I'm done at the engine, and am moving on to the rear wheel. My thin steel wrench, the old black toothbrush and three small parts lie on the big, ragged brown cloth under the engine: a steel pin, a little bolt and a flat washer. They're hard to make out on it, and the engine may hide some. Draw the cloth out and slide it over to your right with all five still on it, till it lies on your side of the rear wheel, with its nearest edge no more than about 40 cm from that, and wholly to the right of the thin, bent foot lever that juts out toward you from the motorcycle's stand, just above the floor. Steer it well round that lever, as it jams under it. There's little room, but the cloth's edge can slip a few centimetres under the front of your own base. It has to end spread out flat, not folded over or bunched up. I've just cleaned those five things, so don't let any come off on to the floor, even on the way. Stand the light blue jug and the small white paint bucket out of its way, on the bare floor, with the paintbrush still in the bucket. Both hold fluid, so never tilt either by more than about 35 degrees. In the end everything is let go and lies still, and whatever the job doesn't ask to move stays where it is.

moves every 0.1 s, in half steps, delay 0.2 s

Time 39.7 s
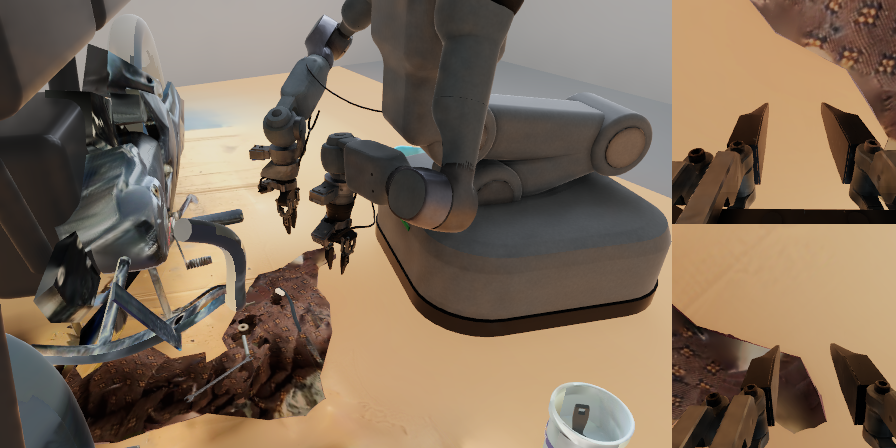C530 R472683562504600499529500596036e501567638 L504683510496600496420499560035e546593433

R517502477500512498500e508520487 L512490468502504502500e503474460
R518504471502518500500e510528481 L515488450502508502500e510462447
R526504458502522500500 L515486428497508504500
R519502475502512500500 L508488465
R517502473500512500500 L512490466500506502500
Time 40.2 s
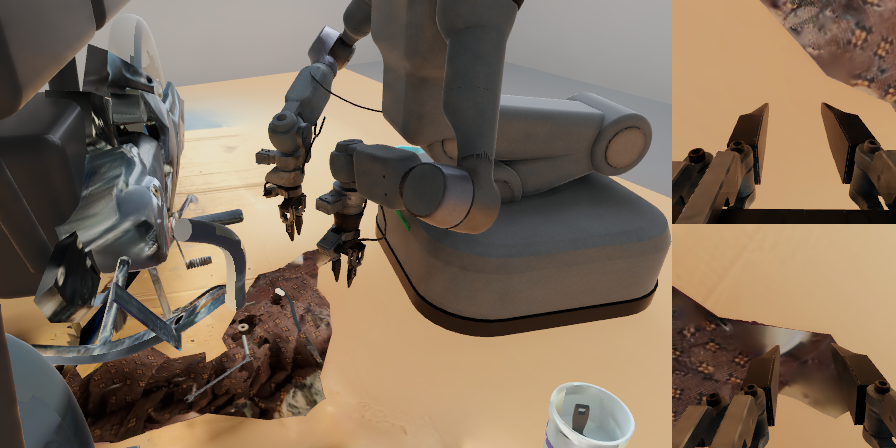C530 R476684554504600499545499589036e503574633 L508681495494600495424499564035e550585420

R518504467502522500500 L515490450500508502500
R526504460502520500500 L518490438498506502500
R523504464502518500500 L516488444500508502500
R523504464502520498500 L519486440500508502500
R523504462500522500500 L520488435498508502500
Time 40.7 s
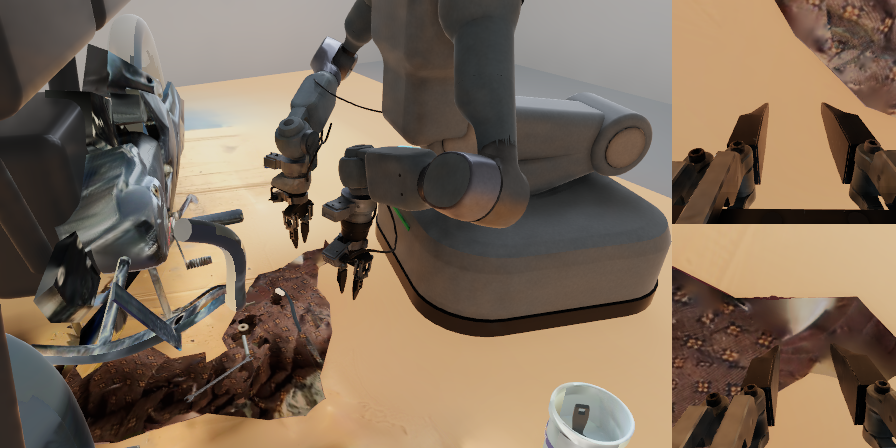C530 R480684546502600499559500581036e505579628 L511679481492599493427499569035e556576410

R516504479500512500500 L514492466
R518504477502512498500e493510480 L513492464500504500500
R516502466502520500500e495518471 L515488450500506502500
R522502457502520500500 L519488430498508502500
R518504479502512500500 L512490466
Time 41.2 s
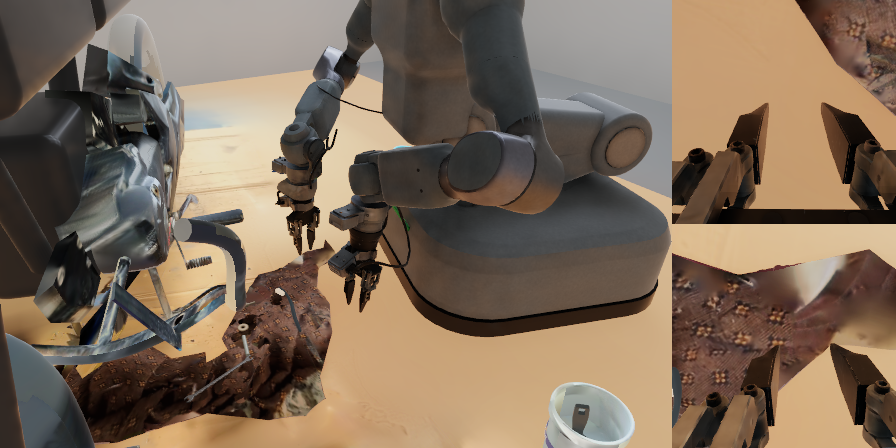C530 R483685538501600499572500569036e507584622 L514677467490599492431499573035e562565401

R518506477500510500500 L513492462500504502500
R518506471502516500500 L515490452500506502500
R520506459500518500500 L521490429496508501500
R516504479502510498500e527524474 L511492463
R519510475502514498500e539530466 L515492462500504500500
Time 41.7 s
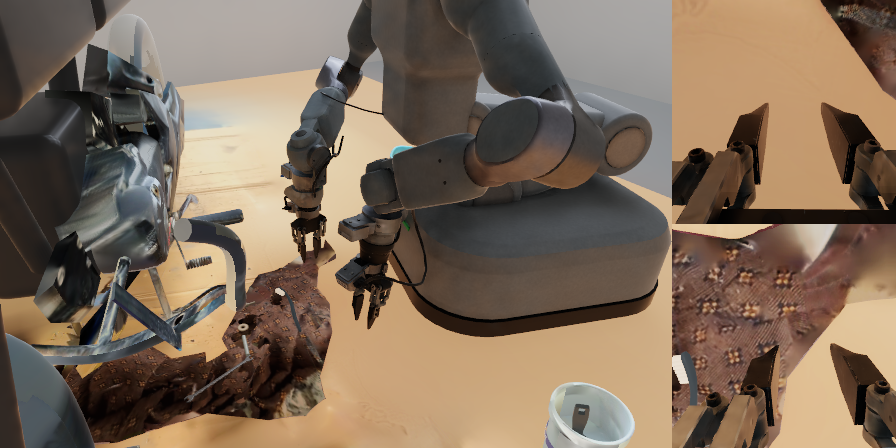C530 R487686530500600499582500558036e509590615 L518674452488599490436499577035e568552395

R527516454500522498500 L515490452502506502500
R529516451500520498500 L520490437498506502500
R524516458502518500500e555534447 L519490440498508502500
R521516463502516500500e571534446 L517492442498506502500e528454493
R531516465499514496500 L516494446498504500500e523462496
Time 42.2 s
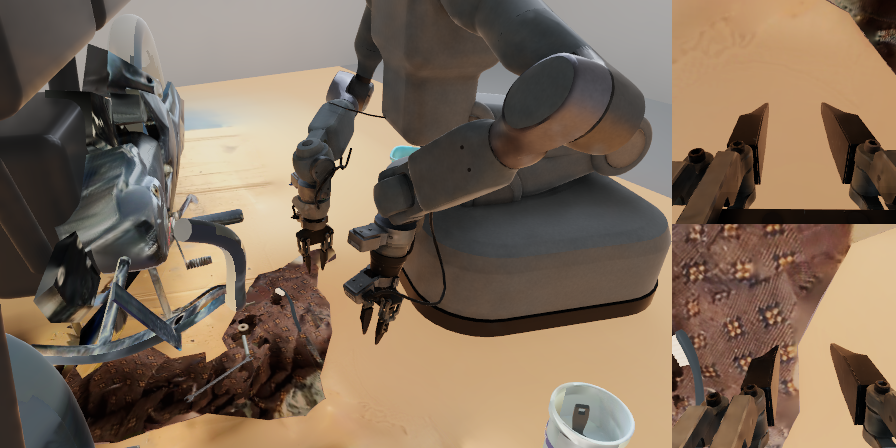C530 R490689521499600500590501544036e517597605 L521672439485598490440499580035e574540391

R519512475500510498500 L510494459498504502500
R507506483500506500500e534512470 L505494472
R512504480500506498500 L506496479
R513506482500506498500 L506498479500502500500
R510504479500504500500 L506498479
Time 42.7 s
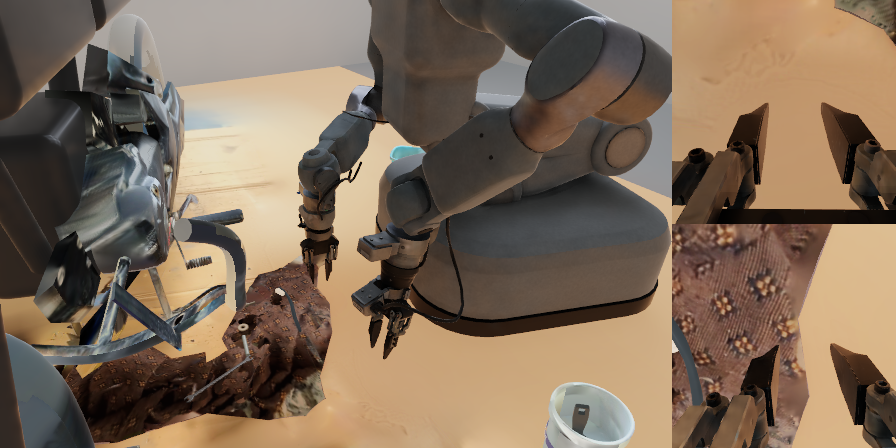C530 R493692514500600500594500534036e531602595 L524670429484598489443500582035e578531389

R507504483e532508471 L505498485
R505502483500502500500e534506472 L505498487500502500500
R513502484498504498500 L505498487
R506502487 L505498487
R505502485500502500500 L504500489500502500500
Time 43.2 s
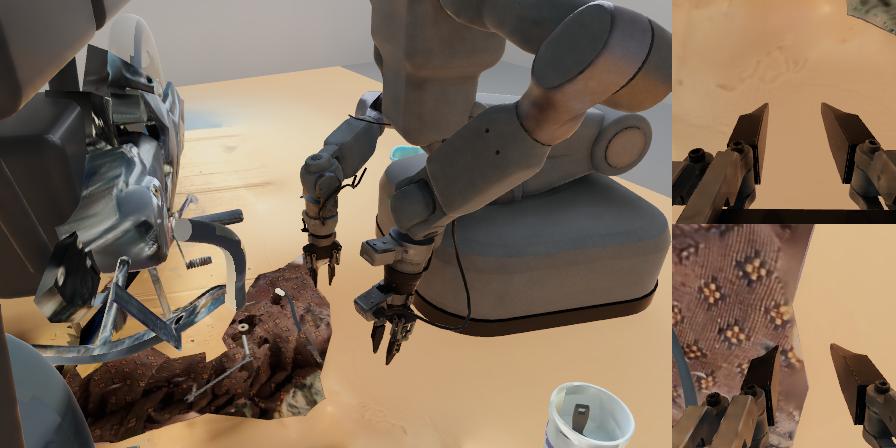C530 R495693512501600500595499530036e537604589 L524670424483598489444500583035e579528389

R501500484e520502477 L506500491
R498498487e520502481 L505500495
R508498489
R503498492
R502496490
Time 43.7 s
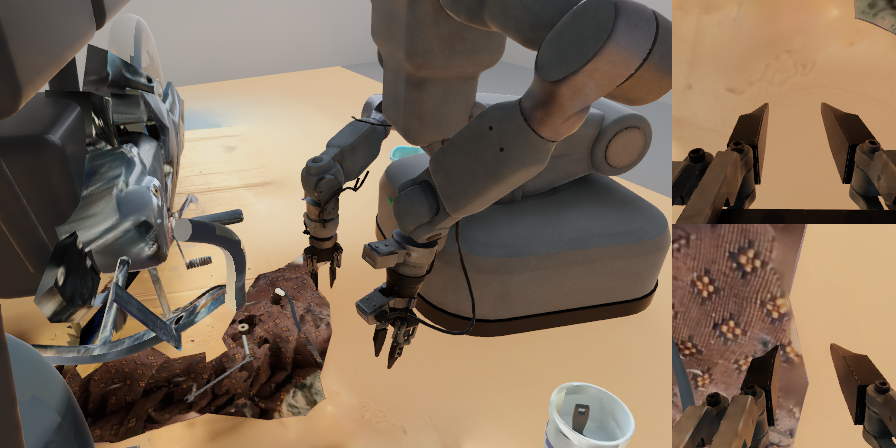C530 R496694510501600500596499528036e541604586 L525670422483598489445500584035e579526389

R497496493
R499498496
hold
hold
hold
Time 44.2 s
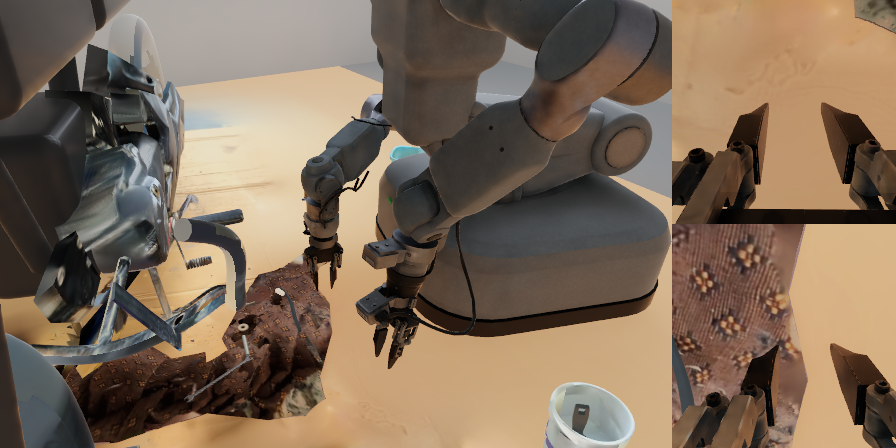C530 R496694510501600500596499529036e541604586 L525670422483598489445500584035e579526389

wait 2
R500504500500502502500
R500510500
R500512500
R500512500e522500490
R500512498498502502500e527500487
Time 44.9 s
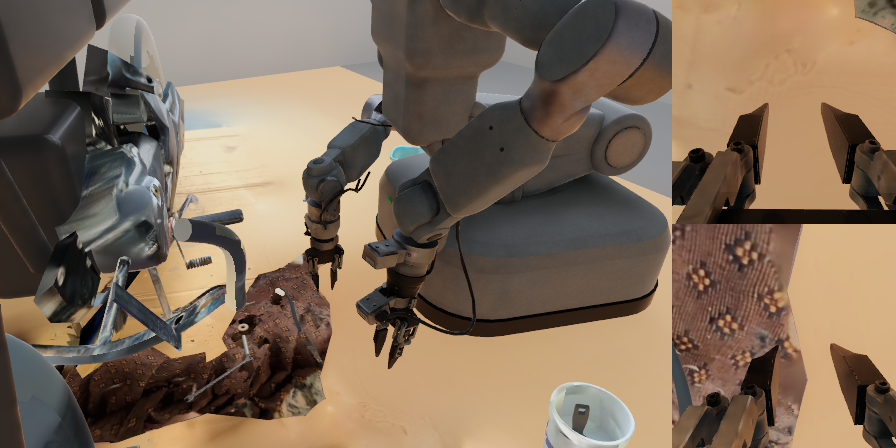C530 R496695509500600500596500528036e541604586 L525670422483598489445500584035e579526389

R502512498
R500512502
R498510500
R500510500
R500500500
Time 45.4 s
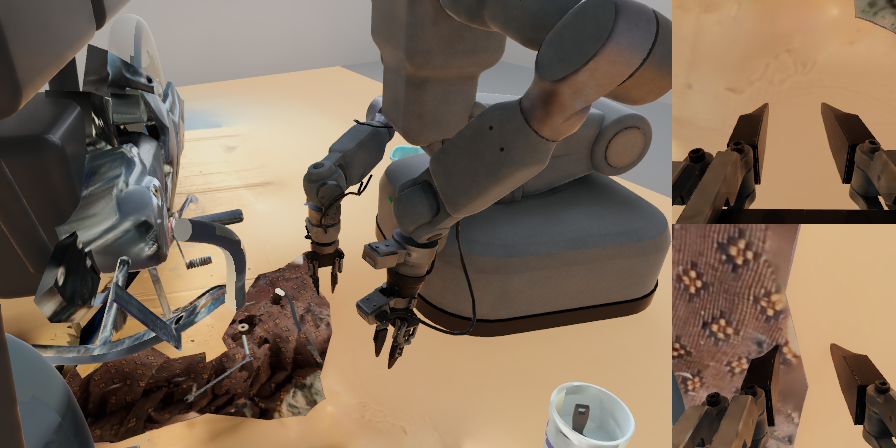C530 R497697509500600499596500527036e544604584 L525670422483598489445500584035e579526389

R500500500
hold
hold
R500502500500500500465
R500502500500500500465
R504502503500500498476
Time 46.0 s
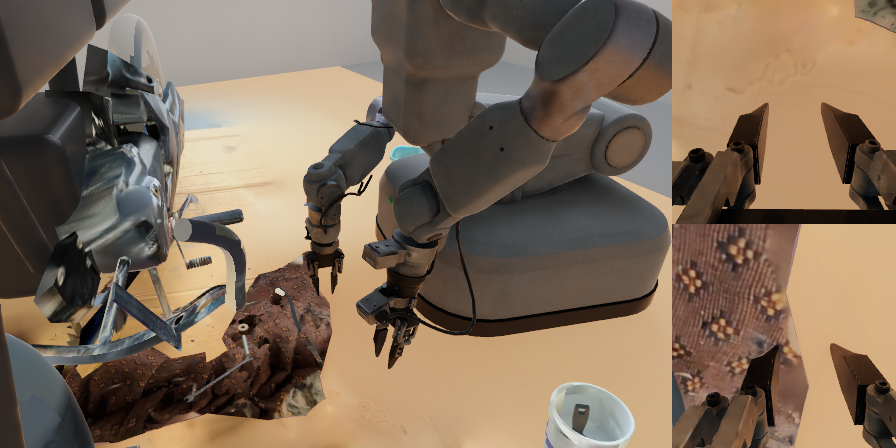C530 R496697509500600499596501527030e545604584 L525670422483598489445500584035e579526389

R502502502500500500493
R502500500500500500493
R502500502500500500493
R500498502
R500494502
R500496500
hold
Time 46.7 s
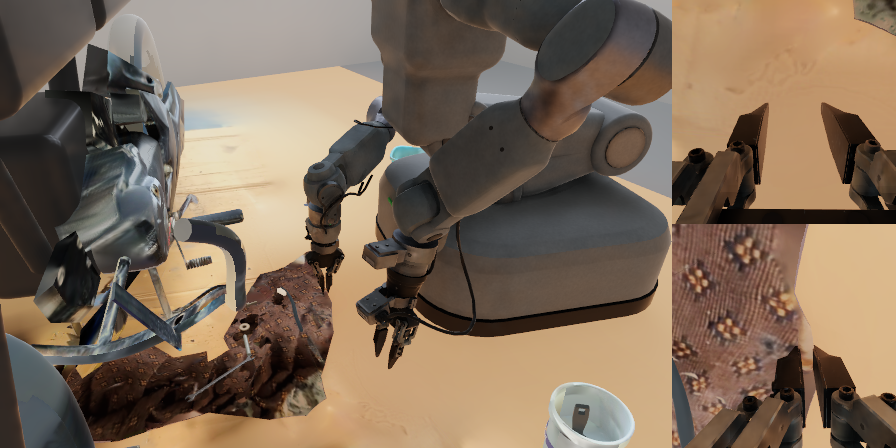C530 R496697509500600499596500527009e545604584 L525670422483598489445500584035e579526389

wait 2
R501498504
R503498507500498500493
R505500517500494498492
R508500524500492498492
R508500534500490500492
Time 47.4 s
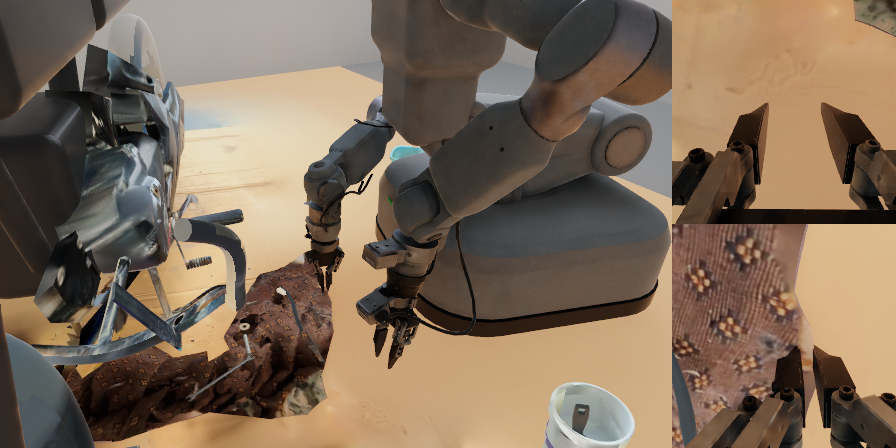C530 R496697510500600499596501528009e545604585 L525670422483598489445500584035e579526389

R511500539500486500492
R512500545500484500492
R510498547500484500492e512490543
R507500548500484500492e512490543
R505500550500484500492
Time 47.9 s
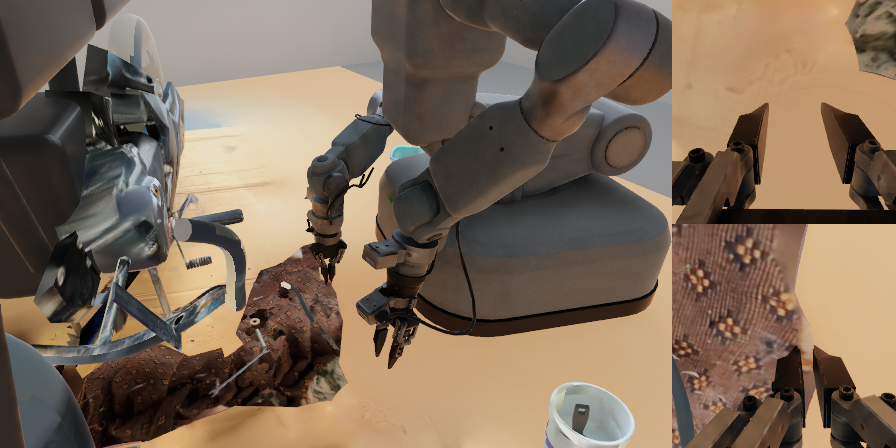C530 R499697519500600499592500539009e546603594 L525670422483598489445500584035e579526389

R501498551500484500492
R497498550500486502492
R493498550498486502492
R493500550498484502492
R487498550500486502492
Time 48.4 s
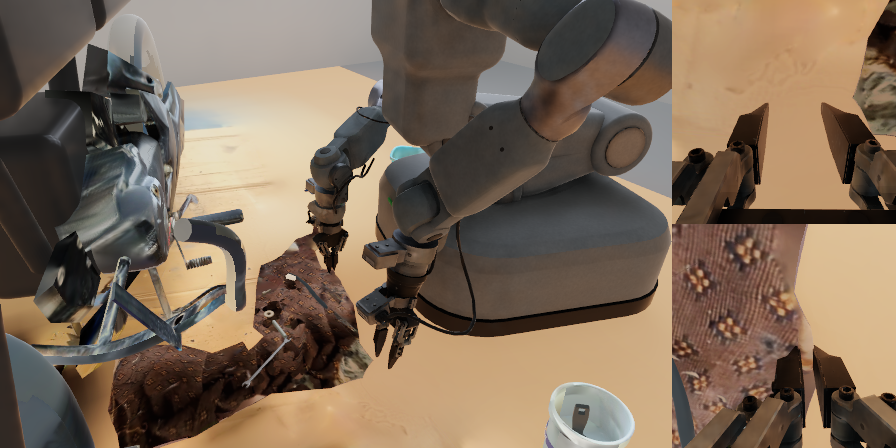C530 R500697533501600500586499552009e547599606 L525670422483598489445500584035e579526389

R488498545500488502492
R489498526500492502492
R492500523500492502492
R490500521498492502492e483488527
R490500523500494500492e481486527
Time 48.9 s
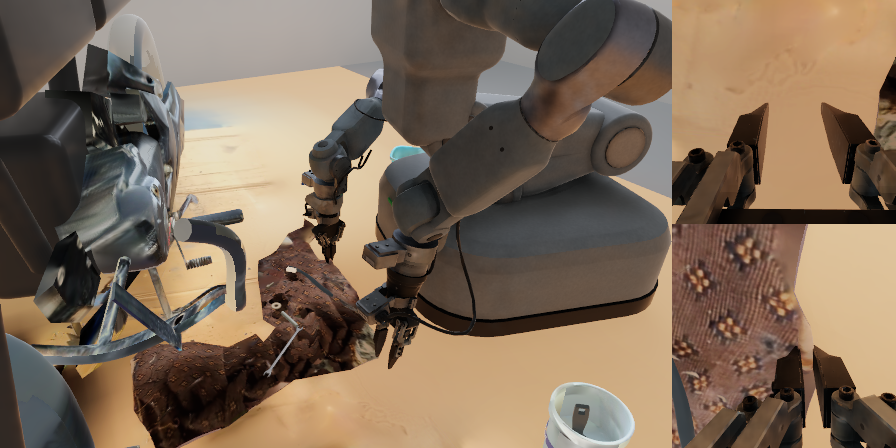C530 R499697543501600500579500561009e545595616 L525670422483598489445500584035e579526389

R487498514
R488498508500496502492
R490498512500494502492
R490498512
R488498510498496502492
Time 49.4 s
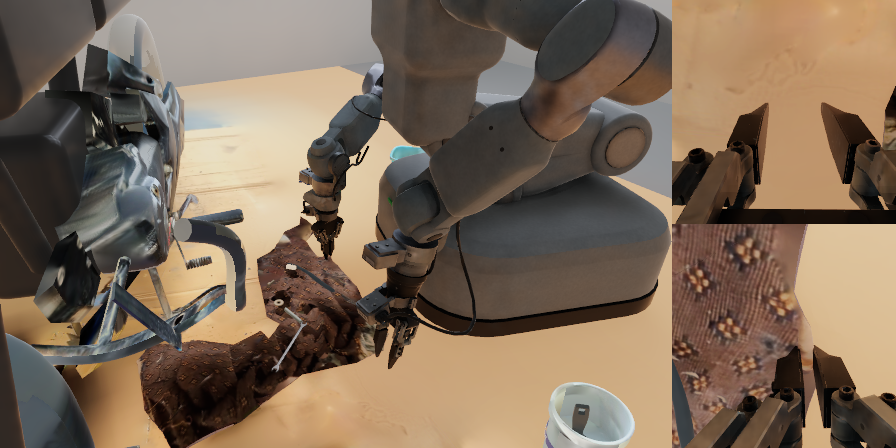C530 R498697547501600500577499564009e543593620 L525670422483598489445500584035e579526389

R489498506
R490500508
R493500503
R494500501e489496506
R494500499e489498506
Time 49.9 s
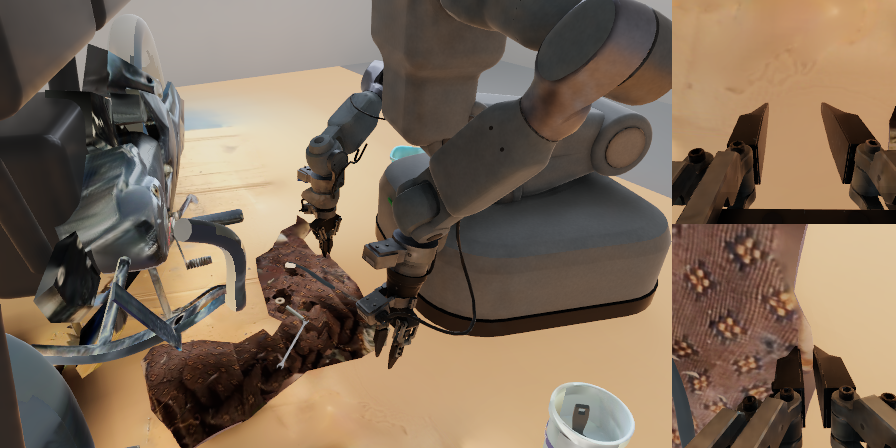C530 R497697550501600500575499567009e542592622 L525670422483598489445500584035e579526389

R492498499
R492498497
R492498497
R492498497
R494500497
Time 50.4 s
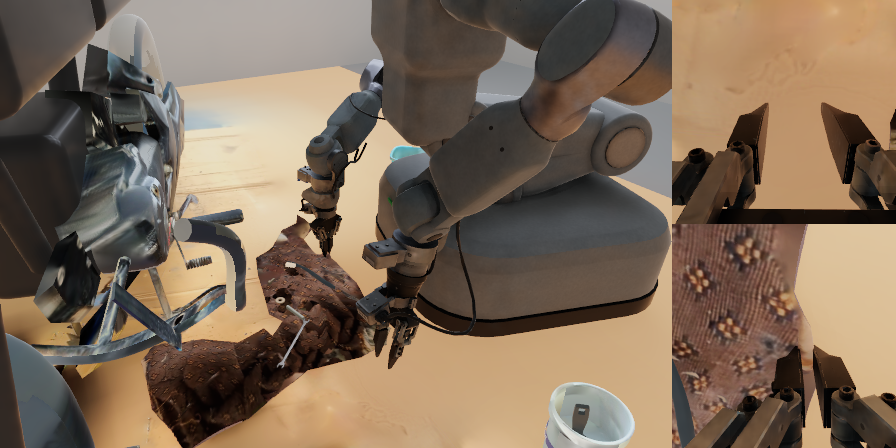C530 R497697551501600500575499566009e541591623 L525670422483598489445500584035e579526389

hold
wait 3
R499500504500498500492
R497500508
R493500517500494500492
R490500523500492500492
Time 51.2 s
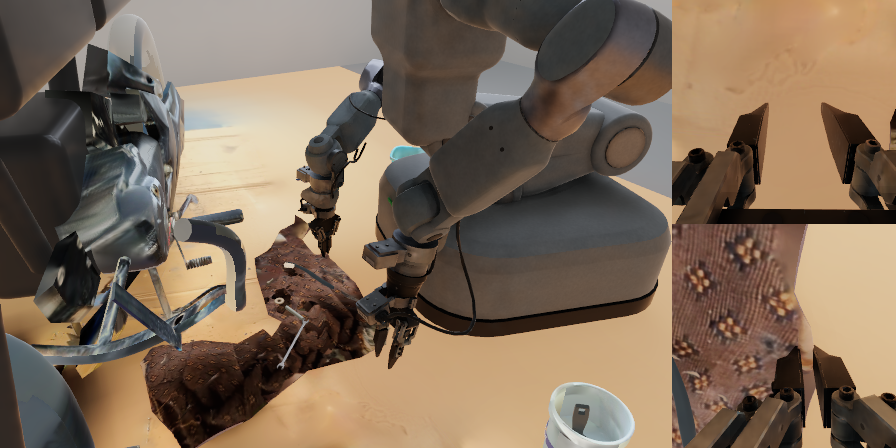C530 R496697551500600499574500567009e541591624 L525670422483598489445500584035e579526389

R484500534502490500492
R481498539502488500492
R475498546500486500492
R473500548500484500492
R469500549502484500492
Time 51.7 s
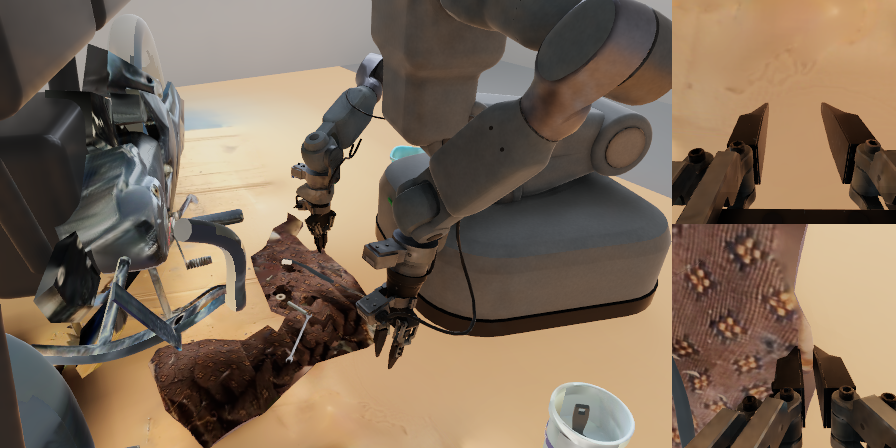C530 R492697557500600499568500573009e538588628 L525670422483598489445500584035e579526389

R469500549502484500492
R467500549502486500492
R467502549502486498492
R463502546502484500492
R461500548502486500492
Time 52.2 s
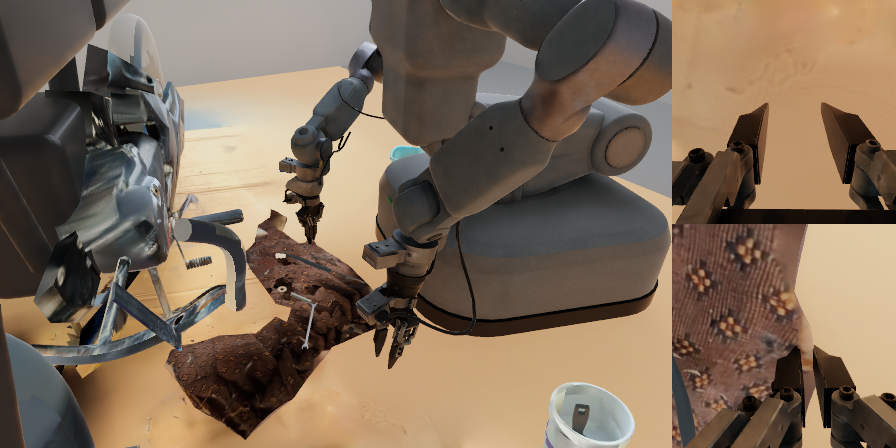C530 R485696568501600499556501583009e533582635 L525670422483598489445500584035e579526389

R465500546502486500492
R463502548502486500492
R465502548502486500492
R464502550502486500492e492488511
R466500551502488498492e492488509
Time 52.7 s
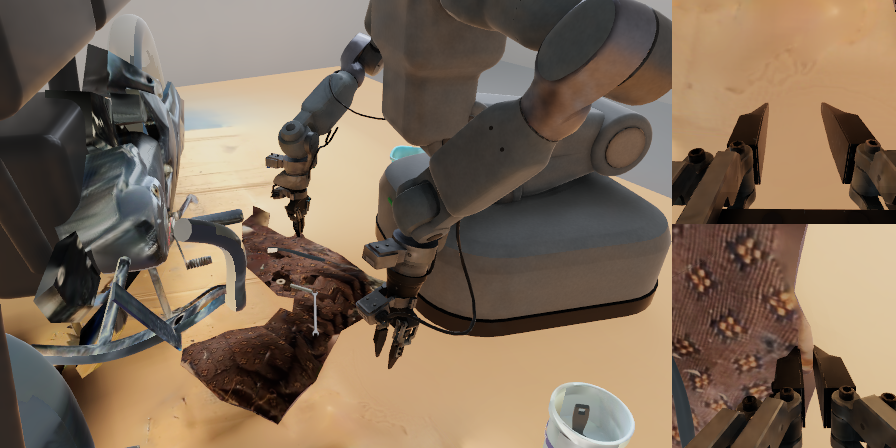C530 R475696578500600499544501590009e528578639 L525670422483598489445500584035e579526389

R468500553502490498492
R467500555502488500492
R467502555502488500492
R471502558502488500492
R473502558502488500492
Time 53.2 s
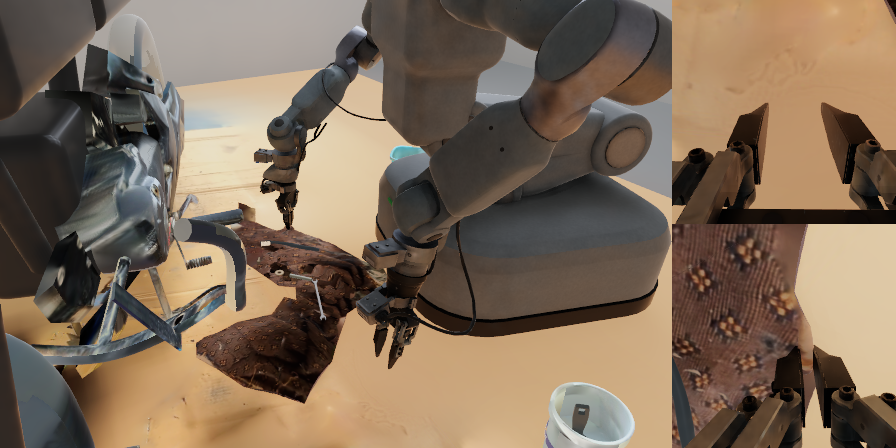C530 R467696589501600499533501594009e525574642 L525670422483598489445500584035e579526389

R477500561502488498492
R479500559502490498492e470466519
R481502561504490501492e470462521
R482502564504488501492
R489502561502488498492
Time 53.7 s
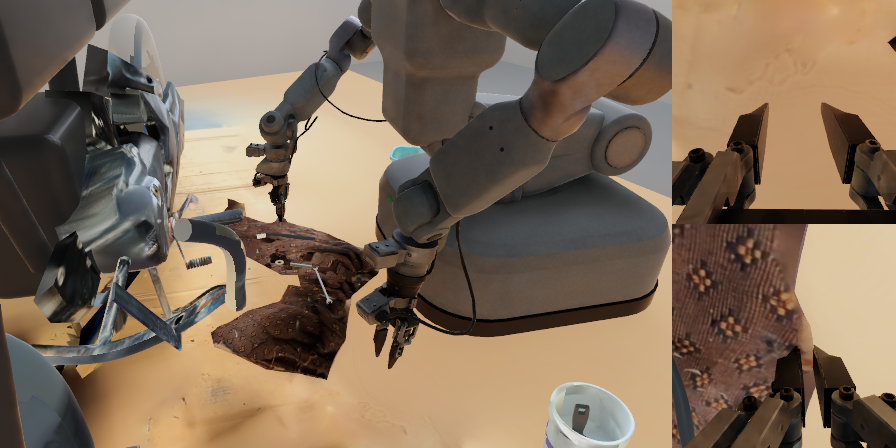C530 R460696602501600499523501597009e520568646 L525670422483598489445500584035e579526389

R488502563502490498492
R490500565502490498492e479466514
R492500566502490498492e475462516
R493500570504490501492
R498502567504490501492
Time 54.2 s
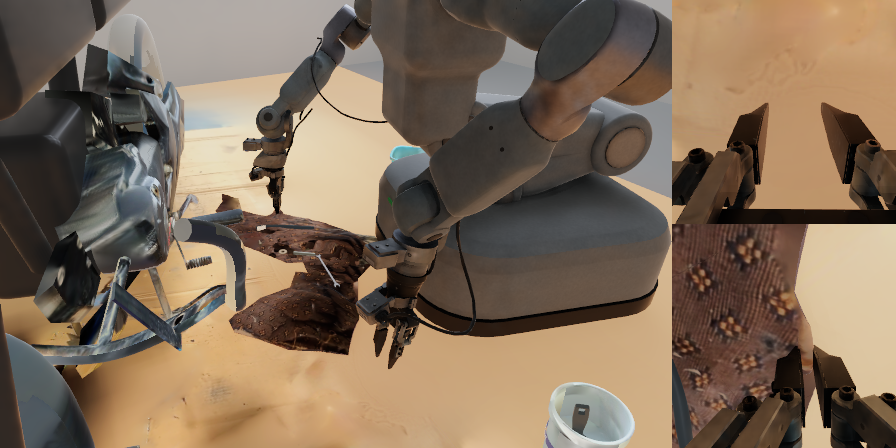C530 R457696613501600498514502599009e516561649 L525670422483598489445500584035e579526389

R502502565502492498492
R500500565502492498492e484472509
R501500569502494498492e482470509
R501500571504494499492
R503502572
